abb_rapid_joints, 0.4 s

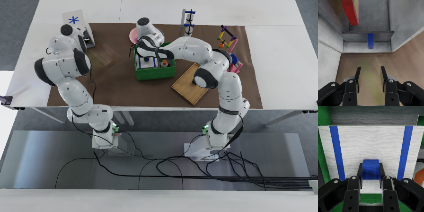R joints 45 29 2 -84 -2 115 42, 474 108 123, 1 1 -100, 13 -99 -1, 27. L joints -4 6 16 -133 -7 167 4, 607 603 113, 45 14 -88, 30 -95 0, 34. Camera -310 20 1193, 36 -1 -93, 1 -100 1
T_ROB_R: MoveAbsJ [45.2,29.0,1.9,-84.4,-2.2,115.1,42.1], vmax, fine, tool0;
T_ROB_R: g_MoveTo 26.9;
T_ROB_L: MoveAbsJ [-3.6,5.9,16.0,-132.7,-7.3,167.4,4.4], vmax, fine, tool0;
T_ROB_L: g_MoveTo 34.3;

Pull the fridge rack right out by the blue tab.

T_ROB_R: MoveAbsJ [45.2,29.2,1.9,-84.7,-2.2,115.5,42.1], vmax, fine, tool0;
T_ROB_R: g_MoveTo 0.2;
T_ROB_L: MoveAbsJ [-2.8,10.1,15.0,-129.2,-9.6,168.4,4.7], vmax, fine, tool0;
T_ROB_L: g_MoveTo 33.9;
